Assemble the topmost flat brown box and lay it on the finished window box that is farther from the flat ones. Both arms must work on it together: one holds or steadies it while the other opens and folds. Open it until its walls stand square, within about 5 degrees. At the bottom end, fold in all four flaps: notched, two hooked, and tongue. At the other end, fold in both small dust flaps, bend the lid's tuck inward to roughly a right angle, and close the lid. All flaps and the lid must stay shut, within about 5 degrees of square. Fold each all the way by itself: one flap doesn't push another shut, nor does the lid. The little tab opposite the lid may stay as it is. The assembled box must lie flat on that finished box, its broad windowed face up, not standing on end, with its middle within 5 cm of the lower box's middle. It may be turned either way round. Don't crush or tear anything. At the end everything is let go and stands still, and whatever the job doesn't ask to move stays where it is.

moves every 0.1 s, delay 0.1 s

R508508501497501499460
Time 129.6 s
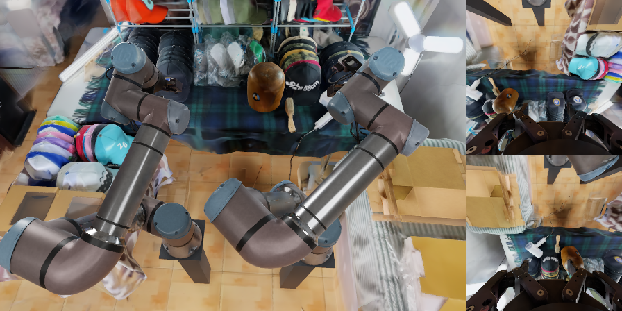C558 R594692427505588548400502508087 L439693438504587549400501506088

R516516502494501498460
R535534505487503496460
R550550507481504495490
R566565509475505493464
R576575511471506492480
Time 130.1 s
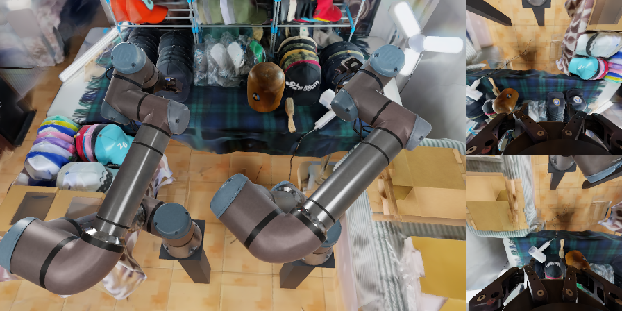C558 R601699428509591540401506509053 L439693438504587549400501506088

R583581512468507491493
R586584512467507491493
R587585512466507491500
R588585512466507490500
R588586513466507490500
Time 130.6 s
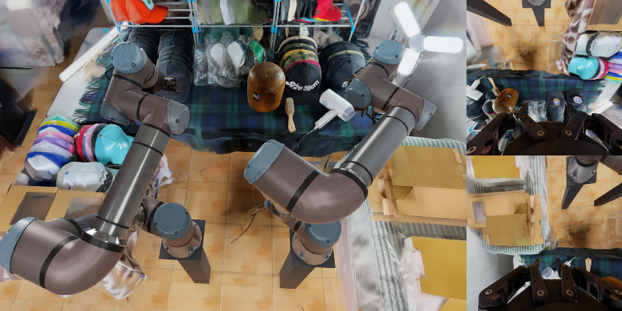C558 R625723432520598507403519512040 L439693438504587549400501506088

R588586513466507490500
R584585510469506491500
R579583506471505492500
R566580497478504494500
R555578490484503495500
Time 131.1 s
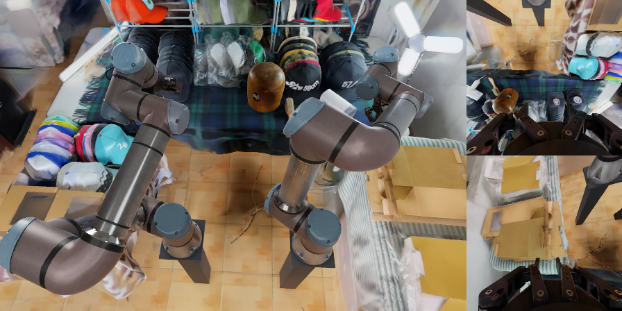C558 R651749436529592473406533510040 L439693438504587549400501506088

R541568485490502497500
R530559482494501498500
R519543485497501499500
R512529489
R506517493
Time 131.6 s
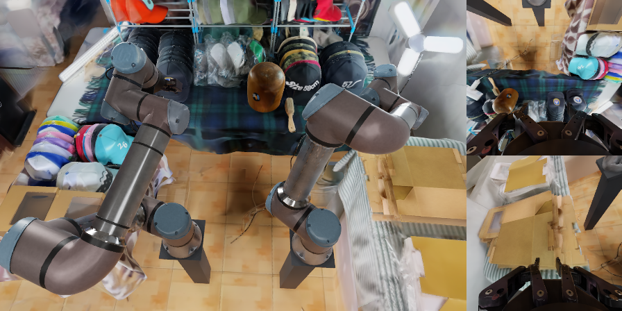C558 R663768432532587463408537509040 L439693438504587549400501506088

R503510496
R501505498
R501503499
R501502499
hold
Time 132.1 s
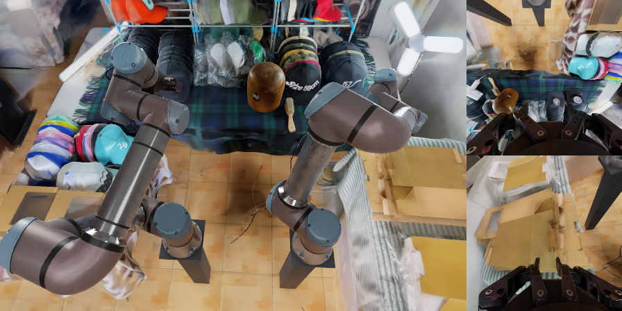C558 R664771431532587463408538509040 L439693438504587549400501506088

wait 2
R500507500
R501514500
R501518500
R502520500
R502517500
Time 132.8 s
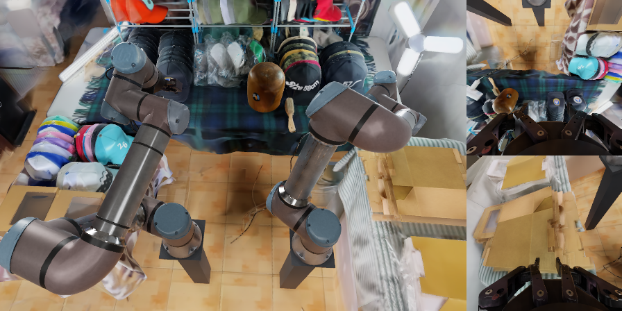C558 R665774431532587463408538509040 L439693438504587549400501506088

R502513500
R504508499
R506505499
R508502499
R509501499
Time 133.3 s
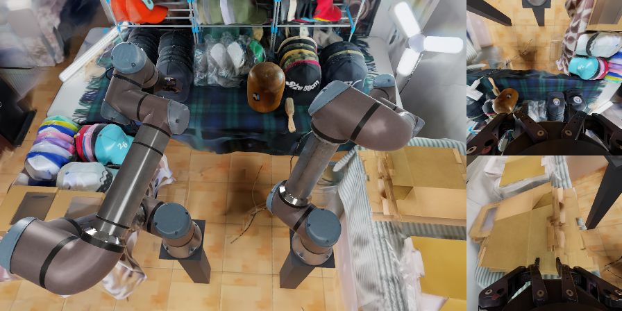C558 R666777431532587463408538509040 L439693438504587549400501506088

R508499500
R507497500
R505493500
R505490500
R504486500
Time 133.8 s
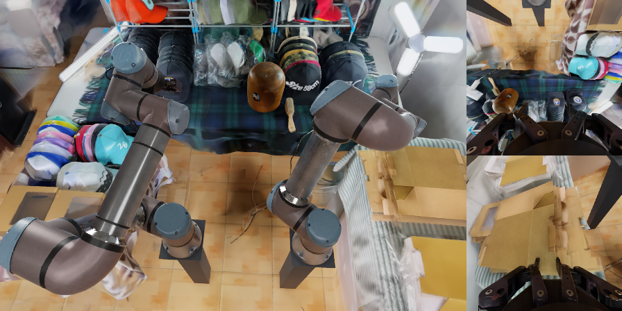C558 R668778430532587462408537509040 L439693438504587549400501506088

R504483501
R499484502500500497500
R493487502499500494500
R493491502500500494500
R493494502500500495500
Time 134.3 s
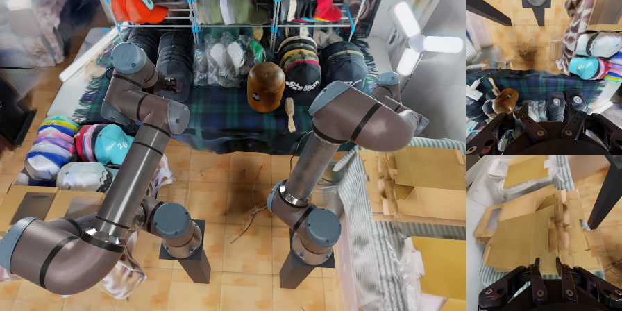C558 R668774430533586462408539508040 L439693438504587549400501506088

R495496502500500497500
R497497501
R498497501
R499498501
R499498501
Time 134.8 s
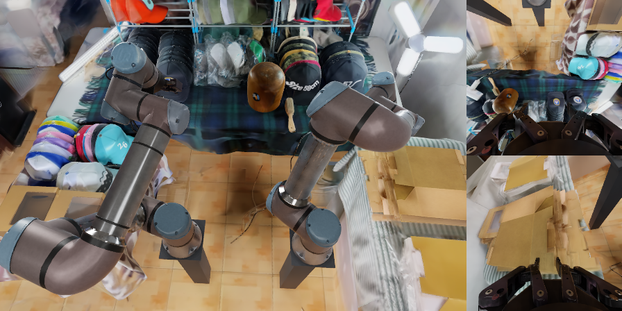C558 R667773431536585462410542508040 L439693438504587549400501506088

hold
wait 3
R500506501499501494500
R500512502498502488500
R503513502498502483500
R505513501497502481500
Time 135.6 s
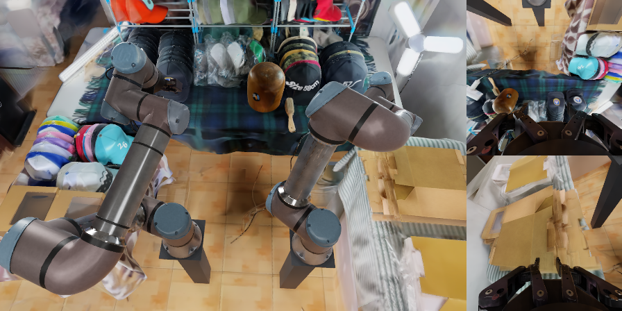C558 R666773431539583461412546509040 L439693438504587549400501506088

R510509499498501485500
R514506498499501490500
R514496498501499494500
R514487497503498497500
R516482496502498498500
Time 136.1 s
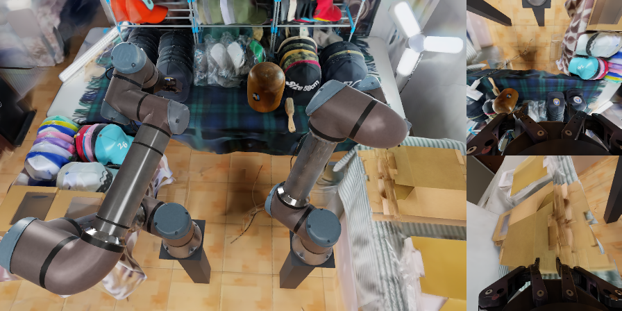C558 R669775431550577460419558509040 L439693438504587549400501506088

R518477496
R519480496
R520483496
R516488497501500500460
R511493498501500500460
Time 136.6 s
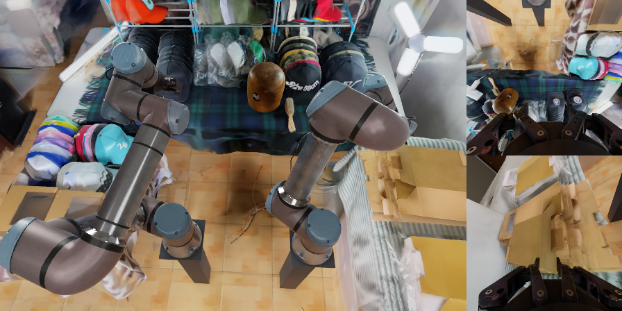C558 R674770430552577462420559509040 L439693438504587549400501506088

R507496499500500500460
R504498499
R503499500500500500471
R502500500500500500486
hold
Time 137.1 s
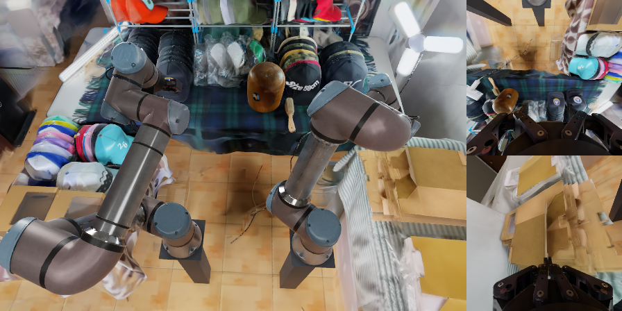C558 R676768430552577463420559509003 L439693438504587549400501506088

hold
hold
hold
R498494498503500498497
R497487496506500496497
R493470491512501491497
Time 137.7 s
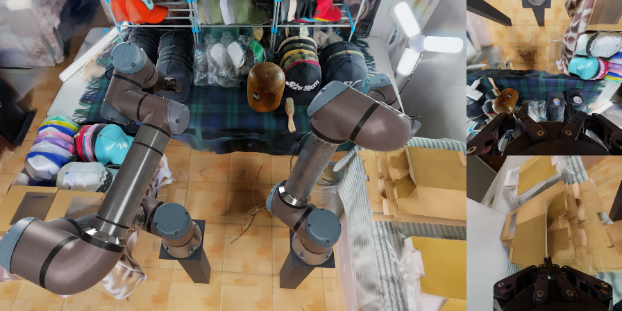C558 R676768430552577463420559510003 L439693438504587549400501506088

R491455486518502486497
R487438478525503481497
R484424471531504476497
R481417462535507473497
R479414455538508472497
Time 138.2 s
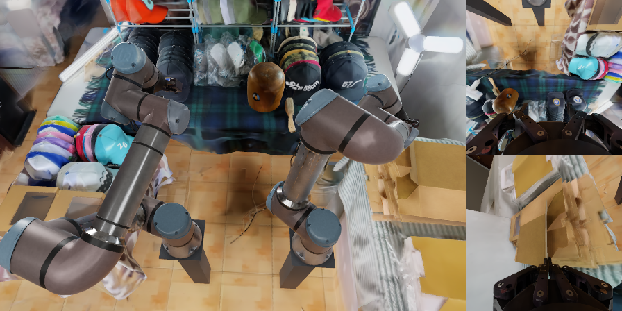C558 R674753425563574478430567525003 L439693438504587549400501506088

R478416448539511472497
R478419443540513472497
R479425441541515473497
R480430441541516474497
R482437448542517477497
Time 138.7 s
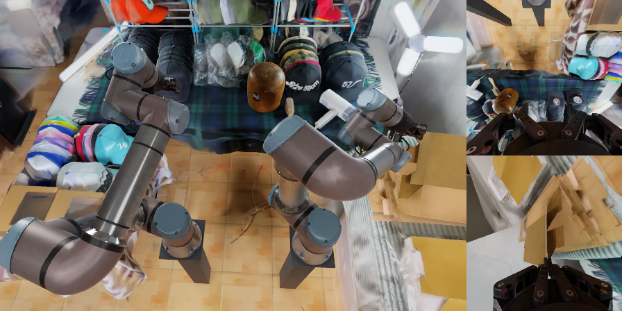C558 R668728410581559497454565560003 L439693438504587549400501506088

R484443454543518479497
R486451466544517482497
R487458475545515484497
R489467484544512487497
R491475491543509489497
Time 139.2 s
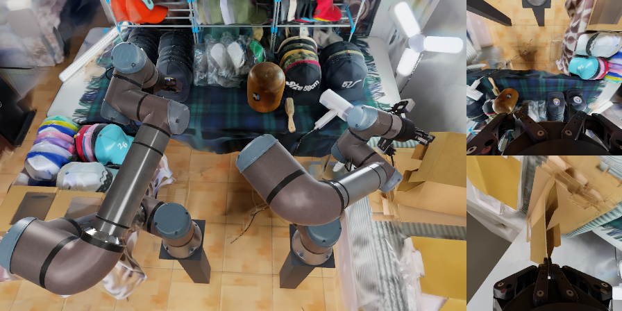C558 R664711397591541505479537590003 L439693438504587549400501506088

R493483496536506492497
R494489499530503494497
R496494500521501497496
R498498500513500498496
R498495501507499499497
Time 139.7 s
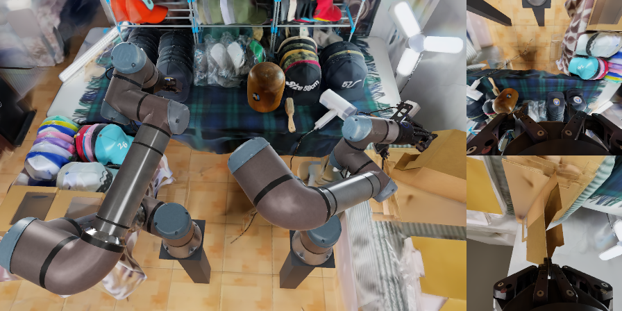C558 R662705395594531512486504599003 L439693438504587549400501506088

R498491501503498500497
R496483503501495500497
R495476505500493500497
R494467509499486500497
R492460512499480500497
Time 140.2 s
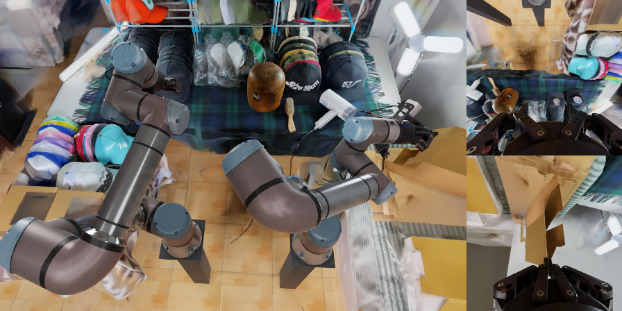C558 R661702396594530517482500598003 L439693438504587549400501506088

R491456516499471500497 L501500500
R490453519499464500497 L502500500501501499500
R489456522499457500497 L507500499504503498460
R490464518500464499497 L507500499504503498460
R489464520501459499497 L511500498506505498460
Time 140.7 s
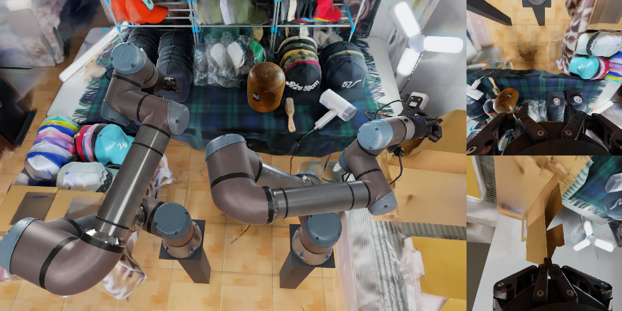C558 R659690400585532543455501589003 L439693438505586550400501507088

R488465521502455499497 L517500498509508496490
R490470517502463498497 L515500498508507497460
R490471516503463498497 L520500497511509495471
R492474512504470498497 L515500498508507496485
R493479511503470499497 L523499496512510494488
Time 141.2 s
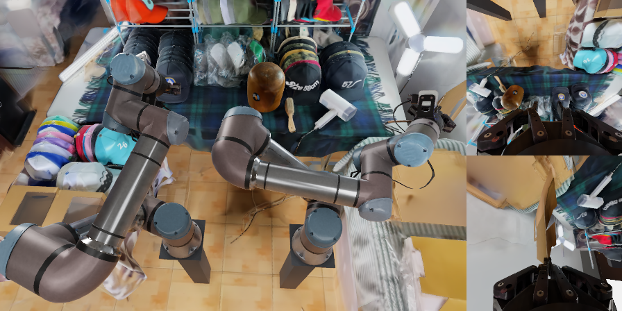C558 R656682406560533573422501563003 L444693438511582557401503514045

R493482510503472499497 L518499497510508495493
R493484510502470499497 L525499496514512494500
R492486510502472499497 L520500497511509495500
R490487511501467499497 L527499496514512494500
R490489510501471500497 L521500497511509495500
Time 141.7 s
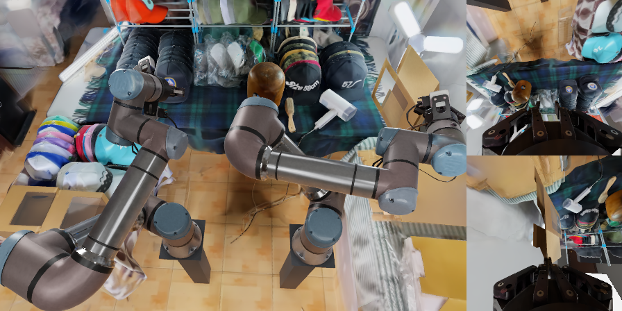C558 R654677409535532588407501537003 L450693437521574564403506524036

R486489512501463500497 L527499496515512494500
R483490514501457500497 L532499495518515492500
R480491516502450500497 L538499493521518491500
R477493518502445500497 L543498492523520489500
R474495519502442500497 L545498491525521489500
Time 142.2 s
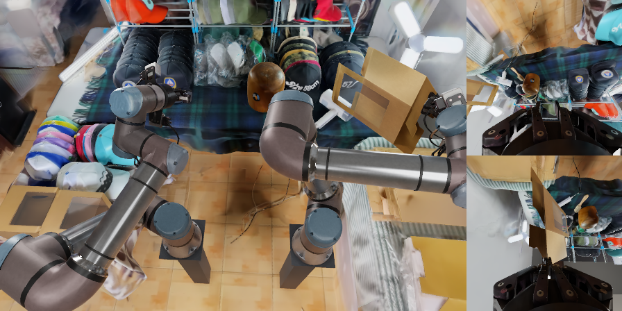C558 R649675413498532595400500497003 L459692437535560572408507538036

R471499521502440500497 L546498491525521488500
R470502522502440501497 L547498491525521488500
R468506524501440501497 L548499490523521488500
R466510525501440501497 L550501491521521488500
R463514526501442500497 L551502491518521488500
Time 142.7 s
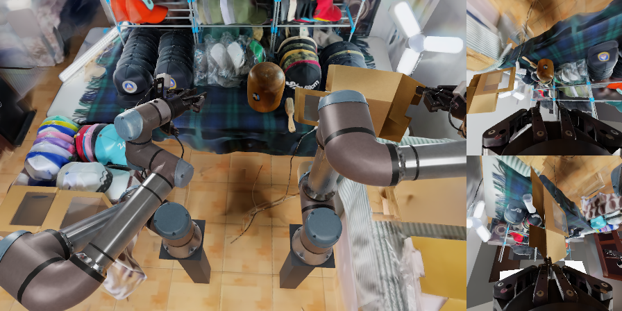C558 R640674419443531576420500440003 L473692435556536574419505559036

R460518528500444500497 L553503491516522487500
R456523530500448500497 L555505491513522487500
R452526533500452500497 L556506491510522487500
R447531535500457499497 L557507492508522487500
R443535537500461499497 L557508492507522488500
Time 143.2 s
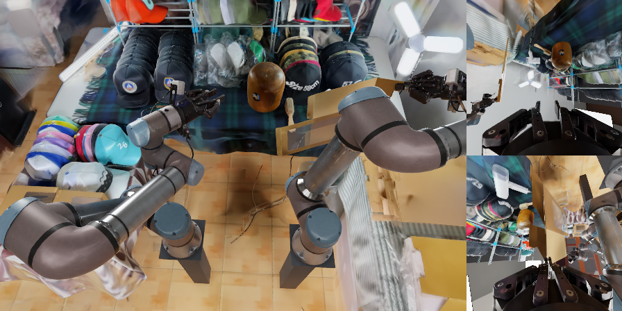C558 R627680427411531533465501406003 L489692433576515564435503576036

R442537537500465498497 L558508492506523488500
R443538537500468498497 L559508492506523488500
R448535533500473498497 L555507493506522488500
R453531530500476499497 L552507493505520489500
R462525524500481499497 L544506494505517490500
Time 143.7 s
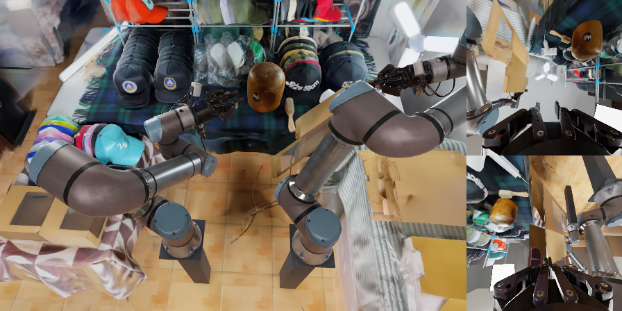C558 R610690437406533500500501400003 L507694432589501545455505589036

R470521519500485499497 L537505495504514492500
R479515514500489499497 L527504496503511494500
R486511510500493500497 L519503497502508496500
R492507506500496500497 L512502498501505497500
R496505504 L507501499501503499500
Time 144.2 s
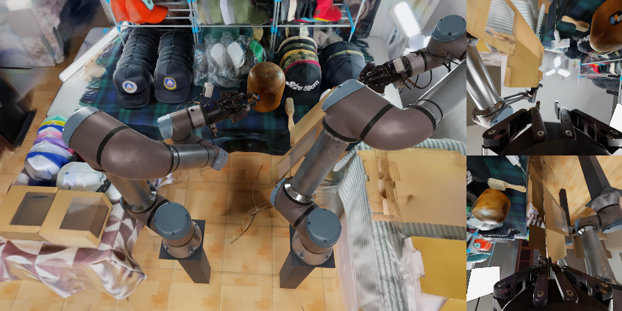C558 R601695442407534486515501401003 L517696431594492532468504595036

R498503502 L504500499
R499502501 L502500500
R500502501
hold
hold
hold
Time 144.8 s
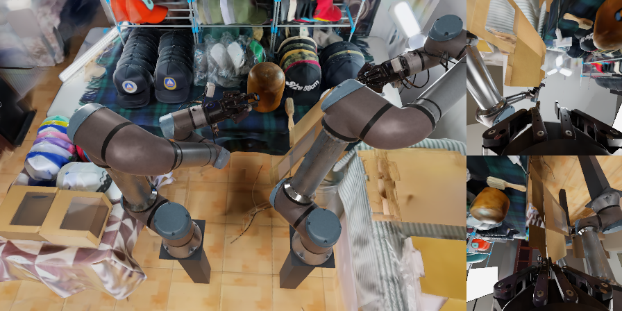C558 R600696443407534485517501401003 L518696431595492530470503595036

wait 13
R500500499500502500497
R500500498500504501497
R500500497500506501497
R500500496500508502497
R501500495500510502497
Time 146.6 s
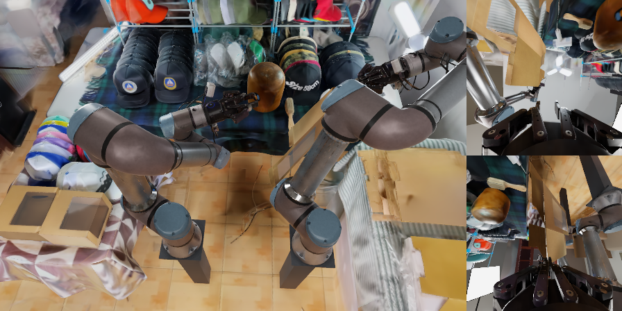C558 R600696443406533487514501401003 L519696431595492530470503595036

R501500494500513502497
R501500493500515503497
R501500493500516503497
R501500493499517503497
R501500493499517503497
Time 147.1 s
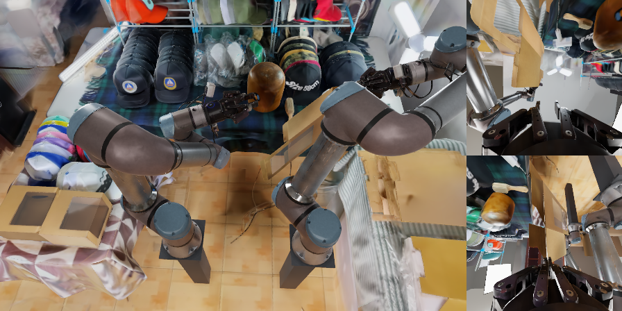C558 R601696441405530500501501400003 L518696431595492530470503595036

R501500492499517503497
R501500492499516503497
R501500492500516503497
R501500493500514503497
R501500494500513503497
